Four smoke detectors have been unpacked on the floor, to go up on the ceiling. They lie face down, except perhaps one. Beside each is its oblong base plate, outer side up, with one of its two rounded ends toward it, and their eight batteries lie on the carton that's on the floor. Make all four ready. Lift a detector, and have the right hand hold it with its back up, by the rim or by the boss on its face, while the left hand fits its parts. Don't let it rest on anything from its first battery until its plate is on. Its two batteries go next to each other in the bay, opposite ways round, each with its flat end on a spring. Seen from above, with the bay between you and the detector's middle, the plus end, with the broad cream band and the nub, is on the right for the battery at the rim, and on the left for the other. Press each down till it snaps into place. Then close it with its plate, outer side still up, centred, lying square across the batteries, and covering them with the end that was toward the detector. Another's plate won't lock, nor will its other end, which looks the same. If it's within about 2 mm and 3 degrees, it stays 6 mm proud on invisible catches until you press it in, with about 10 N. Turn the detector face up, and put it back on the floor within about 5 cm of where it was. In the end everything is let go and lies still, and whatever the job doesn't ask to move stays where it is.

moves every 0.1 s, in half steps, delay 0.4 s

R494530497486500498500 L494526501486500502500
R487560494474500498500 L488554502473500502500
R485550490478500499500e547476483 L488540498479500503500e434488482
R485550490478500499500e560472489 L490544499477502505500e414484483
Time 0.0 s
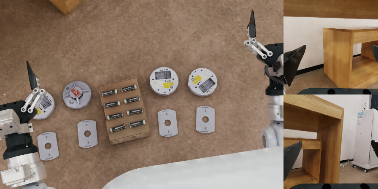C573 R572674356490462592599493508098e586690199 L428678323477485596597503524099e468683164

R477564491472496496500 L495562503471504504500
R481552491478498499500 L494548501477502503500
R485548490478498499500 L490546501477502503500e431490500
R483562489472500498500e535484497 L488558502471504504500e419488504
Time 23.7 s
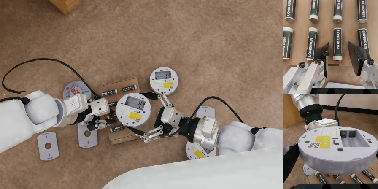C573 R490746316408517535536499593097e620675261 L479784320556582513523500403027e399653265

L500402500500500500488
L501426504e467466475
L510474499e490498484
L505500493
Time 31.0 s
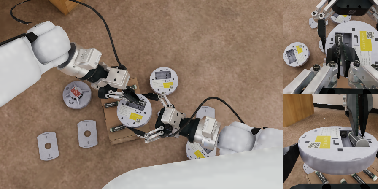C573 R491747316408518535536500593097e621675261 L498743320564573476464501407008e403642276

R497492504 L495510493
R498494502 L495510493
R498494502 L495510493
R498494502 L495510491
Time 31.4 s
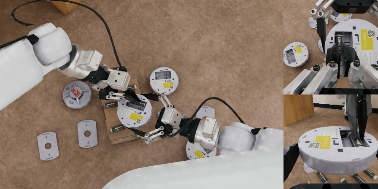C573 R491747316408518535536500593097e621675261 L499744320564573476464501407008e403643275

R498494502 L495510491
R498496502 L489466494
R498496502 L484424496
R503508505 L480448525501490504524
R513526496497502493490 L480492556503480509524
R511524494497500493490 L471516556499478510517
R507516493 L471522560501478508505e504516499
R505508497 L472528563501476506500e507522497
R502506498 L471532558501476506500
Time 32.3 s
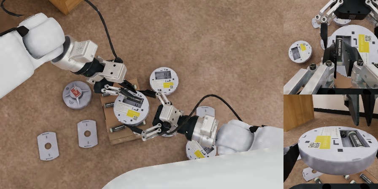C573 R489743317408515536536499593097e620675262 L495736323563575479469499405020e400639274

R502504498 L469544544501476506500
L470556528501474504500
L469562516499476504500
L475564506499476504500
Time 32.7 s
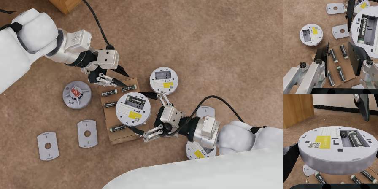C573 R490745316408517535536499593097e621674261 L489741335561578489485498401031e400642274

L484568502501474504500
L491566493499478504500
L495540493500488502500e501530482
L500530502500490500500e506528487
